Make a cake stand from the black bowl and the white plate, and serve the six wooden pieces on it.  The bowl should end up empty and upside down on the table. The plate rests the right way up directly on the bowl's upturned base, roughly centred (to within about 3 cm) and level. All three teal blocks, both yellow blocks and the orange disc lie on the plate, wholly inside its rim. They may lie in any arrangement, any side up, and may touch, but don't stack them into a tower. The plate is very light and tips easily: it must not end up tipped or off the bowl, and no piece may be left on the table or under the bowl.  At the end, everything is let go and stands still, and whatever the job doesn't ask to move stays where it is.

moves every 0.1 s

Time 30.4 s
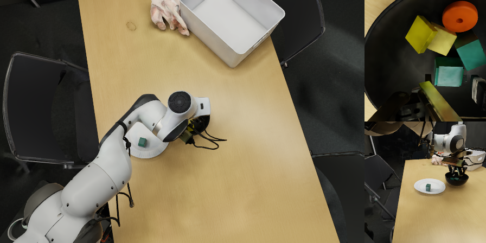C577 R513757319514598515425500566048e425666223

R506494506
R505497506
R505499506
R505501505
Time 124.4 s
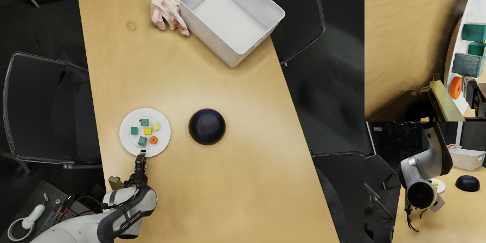C577 R460762277504553584502415553030e409627190

R501504499
R500504498
R500504498
R500504498
R500504498500500501470
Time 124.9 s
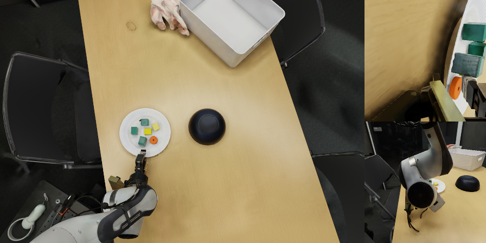C577 R460763277504553584502415553029e409627190

R500504498500500501470
R500503498501499500473
R501499499501499500483
R502495501501500500492
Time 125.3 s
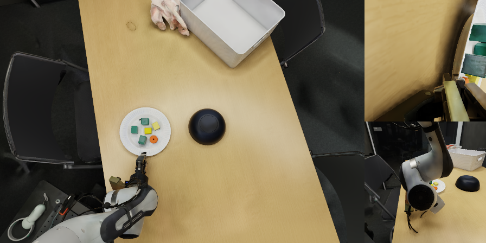C577 R460764276504554584502416554007e411628190

R501495500501500500493
R499485500508500500494
R499476499515500500494
R498467498521500500494
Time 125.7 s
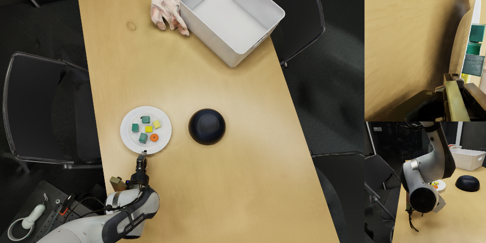C577 R461760278503546589502411546004e411628189

R497463494524500499500
R504463493520501499500
R511463495516502499500
R523462499510503499500
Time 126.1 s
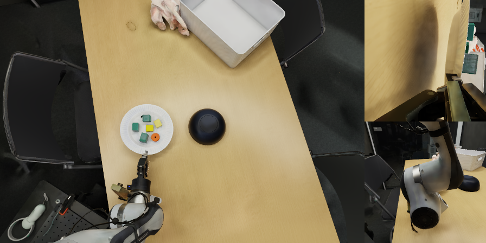C577 R464752277504529596502404529002e413628186

R530461502506502499498
R537462504503502499498
R540463505502502501498
R529472503
